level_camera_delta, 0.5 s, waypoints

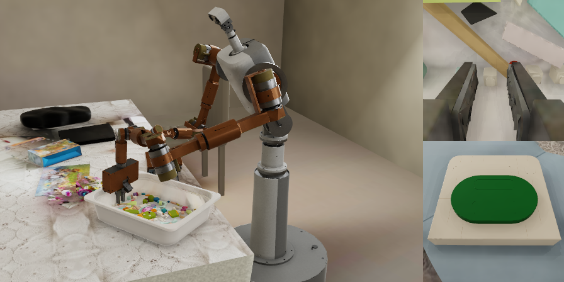R -193 850 1818, 21 57 -79, -97 0 -25, 84. L -362 843 1633, -9 99 6, -55 0 -83, 16. Base. Camera 871, 0 34 94, 100 0 0

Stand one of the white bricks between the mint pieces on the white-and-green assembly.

R499500499500501500473 L499502500500500500499 B500500500
